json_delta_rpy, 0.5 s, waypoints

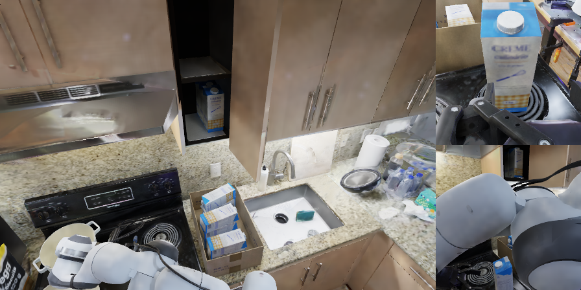R 367 376 168, -16 -91 -39, -99 17 0, 86. Camera -253 157 1198, 81 -15 -57, -18 -98 -1

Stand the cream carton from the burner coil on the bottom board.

{"arm": {"position": {"x": 15.5, "y": 0.9, "z": 7.7}, "rotation": {"roll": 0.4, "pitch": 0.2, "yaw": 2.4}}}
